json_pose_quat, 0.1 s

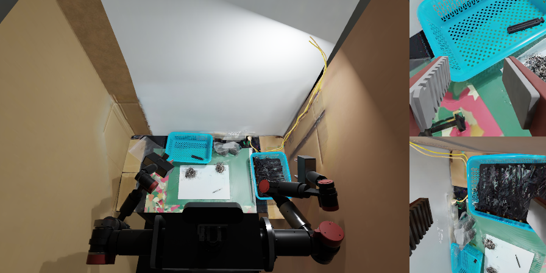R 339 -399 324, 55 -2 -84, -84 -2 -55, 70. L 467 241 154, 61 -28 -74, -55 -82 -15, 39. Camera -96 9 1381, 50 2 -87, 1 -100 -2
{"right": {"position": [0.339, -0.399, 0.324], "rotation": [0.192, -0.684, 0.672, -0.211], "gripper": 0.070}, "left": {"position": [0.467, 0.241, 0.154], "rotation": [0.036, 0.884, -0.296, 0.359], "gripper": 0.039}}

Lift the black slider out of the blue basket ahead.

{"left": {"position": [0.492, 0.202, 0.150], "rotation": [0.056, 0.871, -0.389, 0.293], "gripper": 0.038}}
